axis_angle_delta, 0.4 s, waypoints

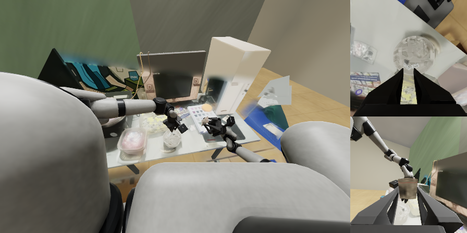R 423 -114 201, 6 87 50, 98 -15 14, 41. L 442 72 99, -6 -3 -100, -65 76 2, 23. Base. Camera 62 58 620, 69 0 -72, 0 -100 0

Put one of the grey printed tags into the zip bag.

right position: -0.1 0.2 0.5; rotation: 1.00 0.03 -0.07 10.4; gripper: 3.6
left position: 0.2 -0.2 -1.1; rotation: 0.19 0.01 -0.98 10.3; gripper: 2.3
base: 0.0 0.0 0.0
